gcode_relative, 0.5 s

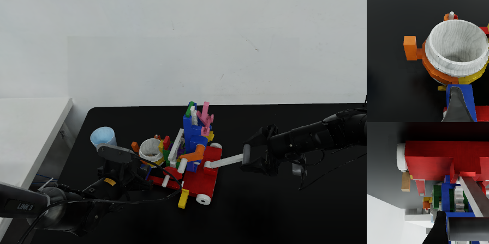R 357 -122 133, 20 73 -65, -96 26 0, 67. L 349 167 108, 77 -28 -58, -33 -94 3, 42. Camera 20 25 635, 68 3 -73, -1 -100 -4

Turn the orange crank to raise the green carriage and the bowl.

T1 G91 G1 X0.0 Y0.0 Z0.0 A0.0 B0.0 C0.0 S26.8
T2 G91 G1 X-31.1 Y-59.0 Z62.2 A-17.7 B-2.1 C3.0 S37.8
